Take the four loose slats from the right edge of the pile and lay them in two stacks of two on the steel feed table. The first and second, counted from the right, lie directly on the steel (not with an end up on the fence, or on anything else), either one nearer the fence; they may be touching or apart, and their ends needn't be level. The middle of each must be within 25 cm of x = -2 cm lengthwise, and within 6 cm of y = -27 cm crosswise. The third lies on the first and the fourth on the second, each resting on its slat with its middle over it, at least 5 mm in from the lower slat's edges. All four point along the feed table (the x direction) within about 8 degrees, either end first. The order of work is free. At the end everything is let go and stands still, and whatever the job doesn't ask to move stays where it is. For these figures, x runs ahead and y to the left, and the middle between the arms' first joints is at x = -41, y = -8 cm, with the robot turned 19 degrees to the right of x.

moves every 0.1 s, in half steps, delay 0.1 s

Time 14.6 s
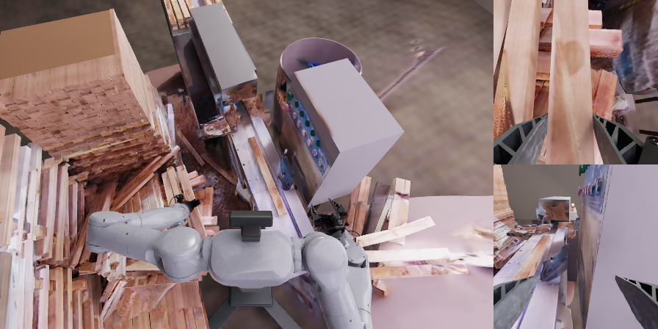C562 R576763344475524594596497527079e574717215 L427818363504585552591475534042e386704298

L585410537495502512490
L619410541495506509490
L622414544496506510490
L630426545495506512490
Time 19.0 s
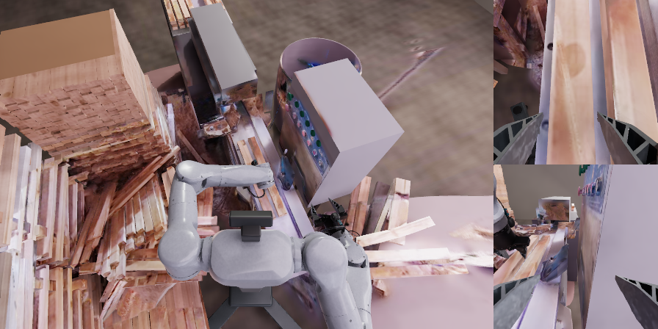C562 R576763344475524594596497527079e574717215 L508800389486590541595500532056e446711345

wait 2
L501486499
L501472496
L500446497
L500426497
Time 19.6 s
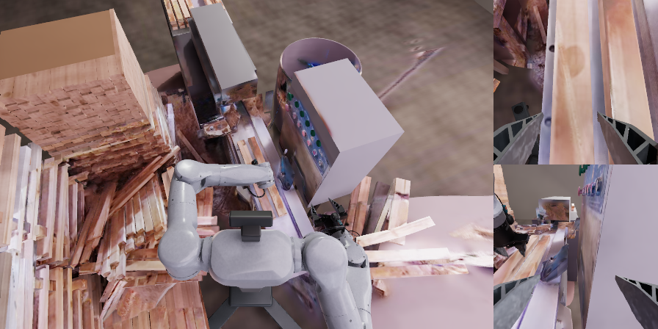C562 R576763344475524594596497527079e574717215 L507795388486590541595500532056e443707345

L460436488504500496500e445444501
L417456476504500493500e402446486
L372484468504498493500
L362500464507496490500
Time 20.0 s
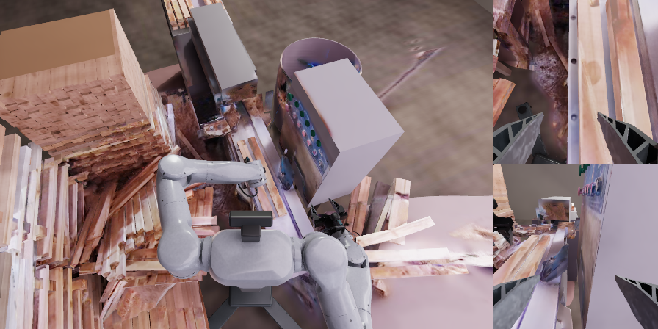C562 R576763344475524594596497527079e574717215 L494785384491590543595494532056e427700342

L355518457504496493481
L358526457502496491481
L362536458502496491490
L363544457501494493500
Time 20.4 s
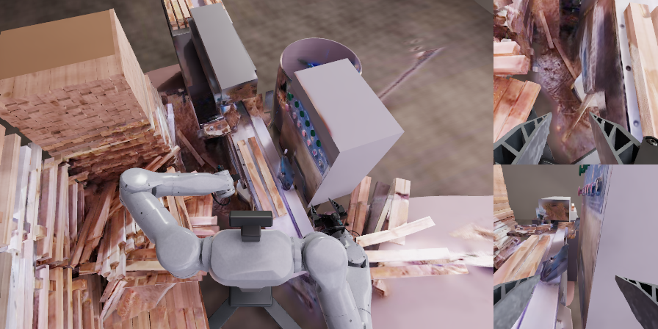C562 R576763344475524594596497527079e574717215 L466789377496588547594486532038e402698325

L369554454500494494500e416512378
L370558455500496494500e432512379
L370562452500494494500
L368560455501494496500
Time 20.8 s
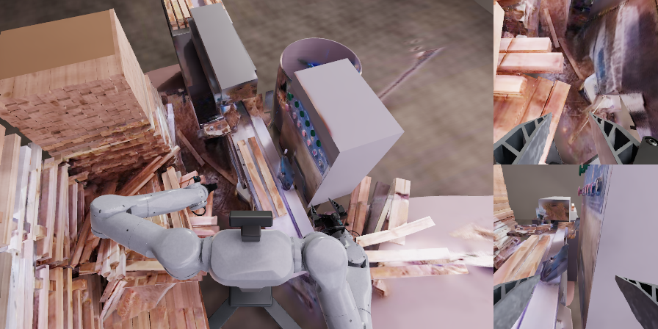C562 R576763344475524594596497527079e574717215 L442800370501587549592481533038e388698303

L370560455500496494500
L368562455500494494500
L379556460500494497500
L393550463499496499500
